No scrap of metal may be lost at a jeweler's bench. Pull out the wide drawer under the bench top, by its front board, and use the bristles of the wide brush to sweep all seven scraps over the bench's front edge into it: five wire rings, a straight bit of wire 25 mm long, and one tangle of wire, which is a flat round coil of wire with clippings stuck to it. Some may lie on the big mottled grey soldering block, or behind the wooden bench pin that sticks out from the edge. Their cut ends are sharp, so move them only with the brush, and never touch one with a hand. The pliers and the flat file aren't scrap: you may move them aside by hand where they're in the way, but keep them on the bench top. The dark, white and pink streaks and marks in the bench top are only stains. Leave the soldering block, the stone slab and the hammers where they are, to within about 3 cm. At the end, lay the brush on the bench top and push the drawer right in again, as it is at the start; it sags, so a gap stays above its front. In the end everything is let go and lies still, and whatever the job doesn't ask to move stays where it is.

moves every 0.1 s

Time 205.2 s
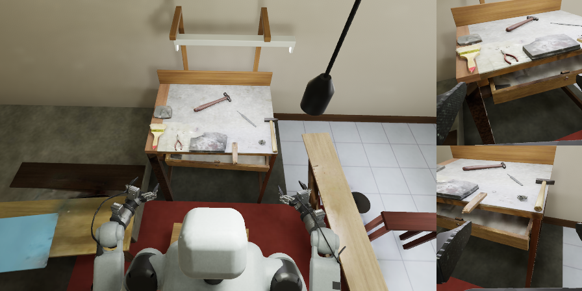C556 R580775385476526593597499526101e589783228 L421775389531527591595500468101e404785235

R498505505498503503500 L502503507499499500500
R495510509496506506500 L503506515498498500500
R486519518493511512492e496514516 L509512532497496500490e474503529
R482527527491516517492e489525527 L512517545496494500490e467505545
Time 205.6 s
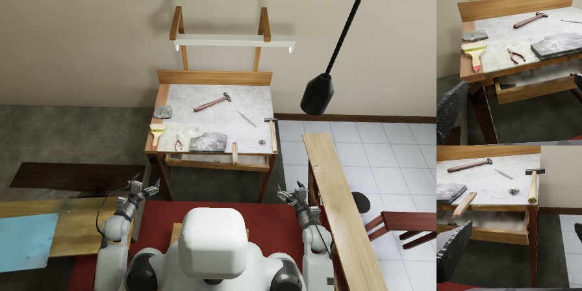C556 R580782390486531594599512510097e587788234 L421778399524530592597499475096e399787243

R475533530489517519487 L518522551494495500485
R473531533489518521491 L518522554494494500490
R473530534489518521488e481532555 L518520556495494500486e473502570
R475533535488518521491e465533559 L519521556494494500491e471493572
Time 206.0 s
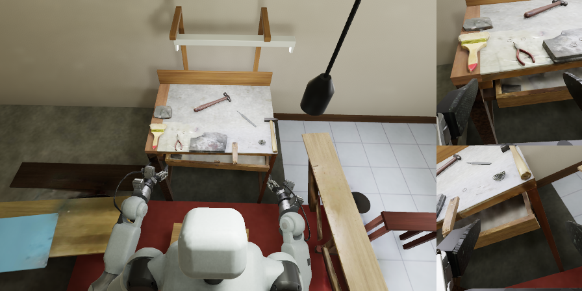C556 R573796403502545589589539478084e577801252 L427787420515538591599497485080e391790268

R475534535488519521488 L516523556493494501486
R475533536488519521492 L518523556494494501490
R475533536488519521488e453514561 L516522557494493501486
R477534537488520521492e466505559 L518523557494493500490e512496570
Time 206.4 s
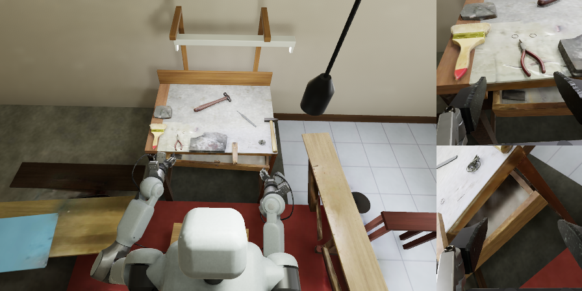C556 R565810416511562578563556447071e556810277 L433797442504547588600498496064e391790296

R478536536488520520488 L515521557494493501486e519496567
R476537535488520521492 L515522557494493501490
R477537535487520521488e491490556 L514521555494493501487
R479537535487519520492e504486556 L513522553494493500491e531489556
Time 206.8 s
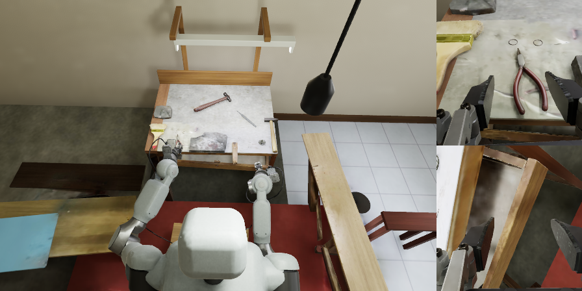C556 R558823428511575565529560425060e547809297 L438804461496553585600499505051e402790318

R482537535487518518489 L508516539495495500492e517484542
R483539533487518517493 L504510526497496501500
R487535528492511512494e506485535 L501505512
R494533522495505506500e513490522 L503503504e491488508
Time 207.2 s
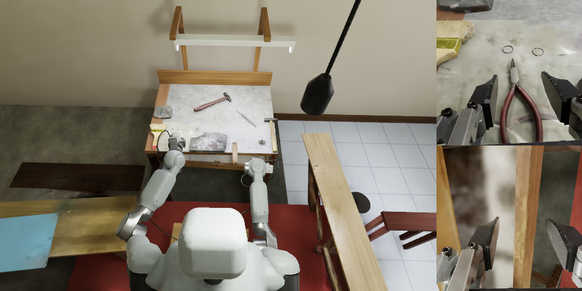C556 R551838443504586551496551414050e548802316 L442809472492557582599499511043e408786330

R502531515497502501500 Le483485506
R501526513 L498498501
R500519508e516496506
R500513505e522496506 Le489488504
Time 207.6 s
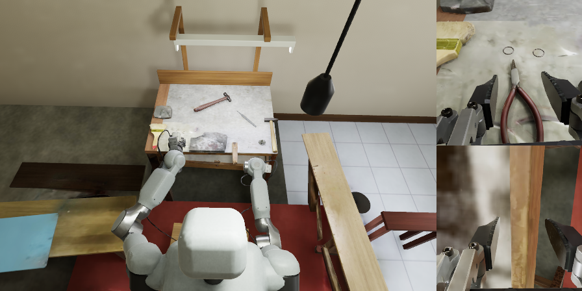C556 R551847447503587550494550414049e552801319 L441808473491556582599500511043e404782331

R503505503 Le488487504
R500502501 L497499500
hold
hold
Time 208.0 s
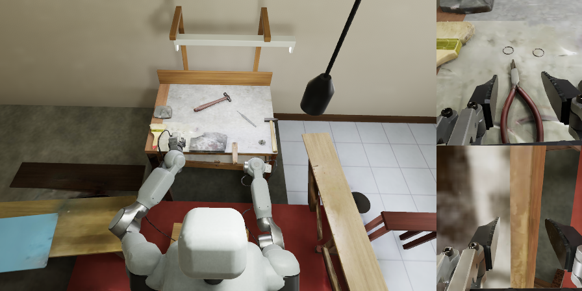C556 R552848448504587550495550413049e555800320 L441809473491557582599500511043e402780332

hold
hold
hold
hold
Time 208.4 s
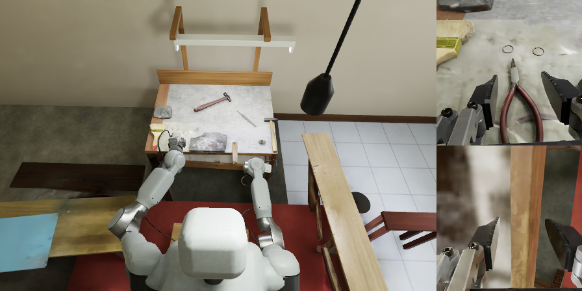C556 R552848448504587550495550413049e555800320 L441809473491557582599499511043e401779332

hold
hold
L500502502
L499504503
Re517497502 L498510506e495490506
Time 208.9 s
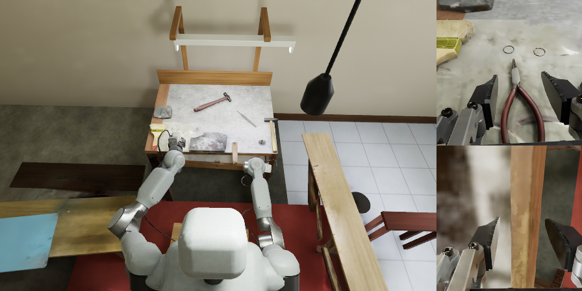C556 R552849448504587550494550413049e556800320 L441810473491556582599499511043e401779333

Re523496503 L498515509e495488508
R503499500 L496517511
R498500500 L496517510
R498501500e519495503 L498513507
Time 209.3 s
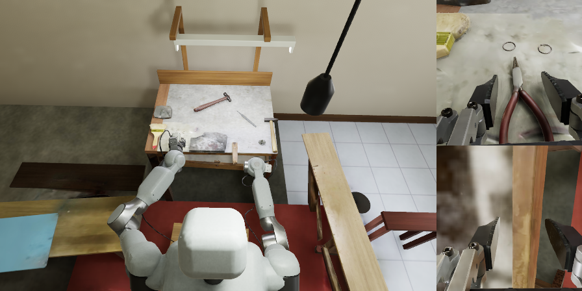C556 R552848448504587550495550414049e561799321 L440815477491556582599499511043e401776336

R499501499e525493504 L499509505
R504500499500500499460 L500505502499500500460e497493504
R499501499500500500460 L501505500499500500460e496494503
R499501499500500501461 L501505499499501501468
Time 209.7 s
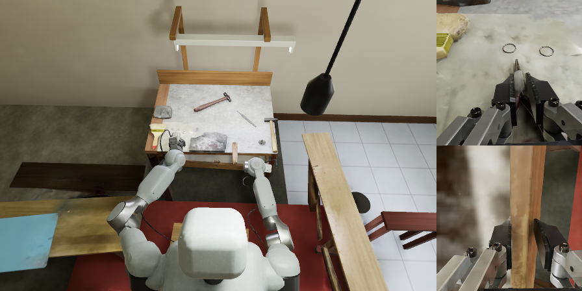C556 R552849448505587549495550413024e565798321 L440816479491556582599499512012e401774337

R499500500500500501476 L501505499499501500488
R499500500500500500476 L501505498499500500491
R499500501500500500476 L500505498499500500491
L500504498499500500491
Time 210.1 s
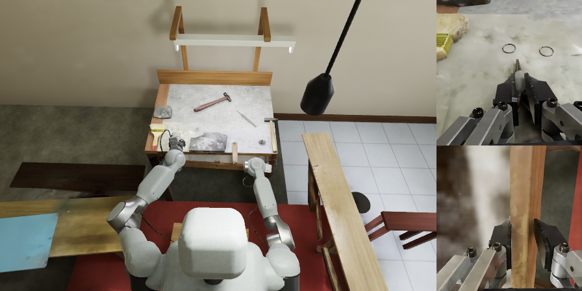C556 R552848448505587549495550413024e566798321 L440816479491556582599499511010e400774337

L500499499
L501495499
L501483499
Re516494503 L500472500
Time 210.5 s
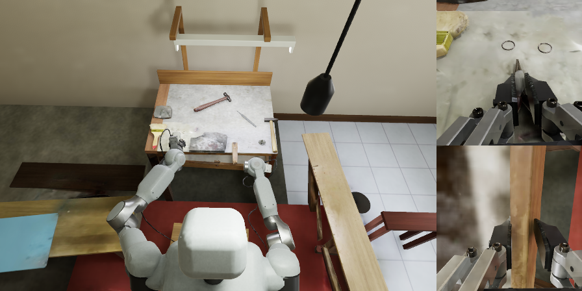C556 R552849448504587549494550413024e566797322 L440814477491558581599500511010e400773337

Re519493504 L500470503e491485505
L500475504e490484506
L499486502
L500491502
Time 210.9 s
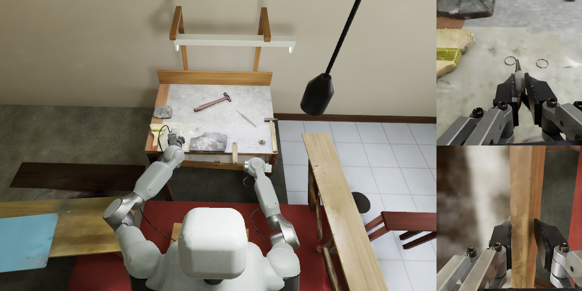C556 R552849448504587549495549413024e570796322 L440808478491558581599500511010e398769339

L500494502
L500494502
L500494502
L500494502
L500495502
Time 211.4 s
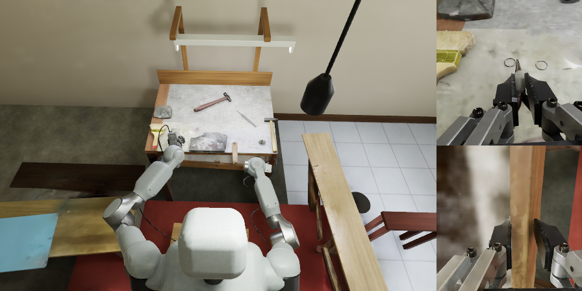C556 R552849448504587549495549413024e570796322 L440807478491557581599499511010e398769339

L500497501
hold
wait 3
R499500495 L505500506500502500491
R499500489 L512500512500503500491
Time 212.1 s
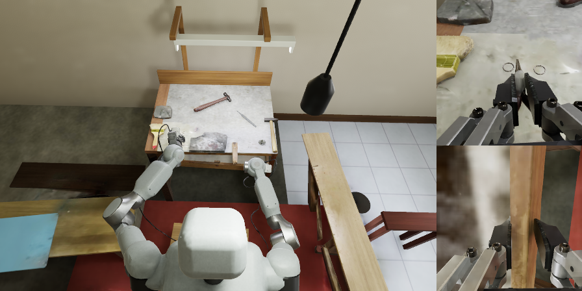C556 R552848447504587550495550414024e571796321 L441806480492557582600499510010e399768341

R498500474 L525502526500507500491
R497500463e521508473 L537504536500510501491e524483529
R497500456e524508468 L539503542499510501491e531478534
R497500454 L539502545499511501491
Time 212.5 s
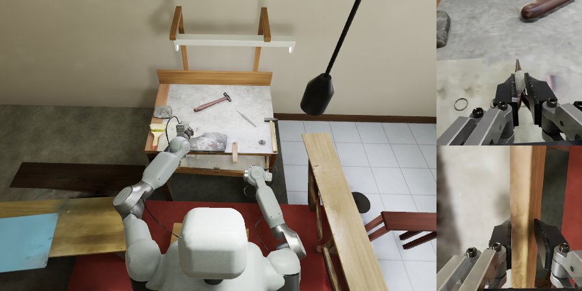C556 R551848436504587550494550414024e576799313 L455806492503556583600499497010e407763349

R497500453 L537504545499510501491
R497500453 L533507543499509501491
R497500453 L520515528500506501491
R497500453 L504522515
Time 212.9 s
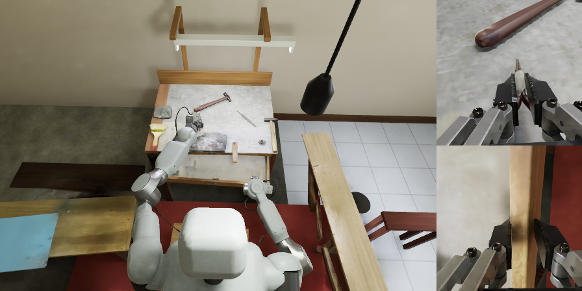C556 R550848419504586550494550414024e582802299 L472807507516555582598498482010e425755360

R497500455e503507460 L495527504
R497500456e499507460 L499523500
R497501467 L500516499
R498501477 L500513499
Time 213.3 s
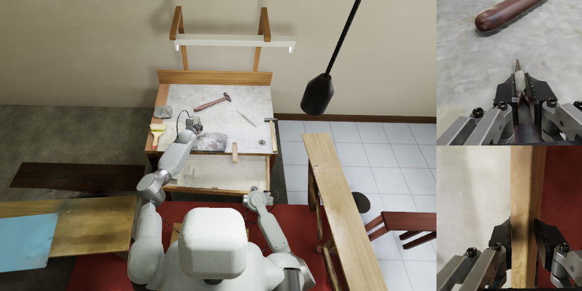C556 R549848404505586550495550414024e582804285 L470815508514556582599499484010e430756361

R499500489499500501524 L501507499499501500521
R499500496499500501524e493503495 L502504498499501500521
R499496495499500500522e492503495 L500499497499500501518
R498493491499501500508 L499494496499500501506
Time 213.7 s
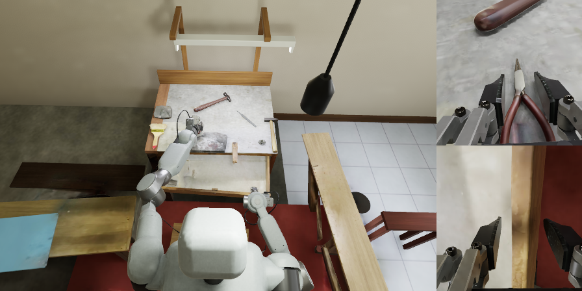C556 R549847401505587550495550414046e580805283 L470815508514556581599500483030e428756360

R498483486 L495481490501500500500
R498475483 L490470485
R499477486 L475479471506499499507e441508474
R499484490e497501494 L464491460510498498507e432518460
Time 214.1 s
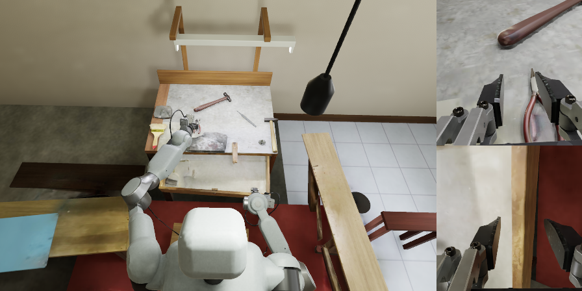C556 R548838396505586550495550414047e582805282 L461804501512550586599500487033e412758354

R500494493e494503494 L454508449509498500511
R498499496 L458506450510499499508
R499502497 L458501452511499498510
R499502498 L454504452509497499507
